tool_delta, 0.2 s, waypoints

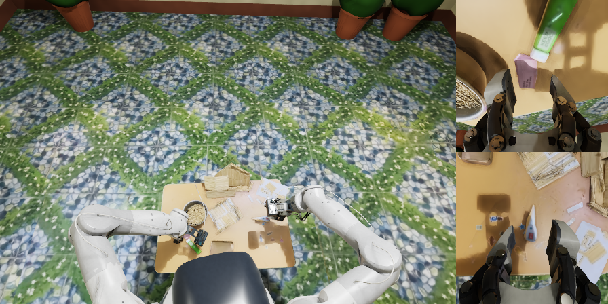R 207 1153 327, -68 73 -2, -7 -4 100, 44. L -193 1255 243, 0 100 0, -40 0 -92, 49. Camera 1275, 2 87 49, 100 -2 0

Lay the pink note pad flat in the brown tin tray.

R500500500500500500499 L501499504500500500501
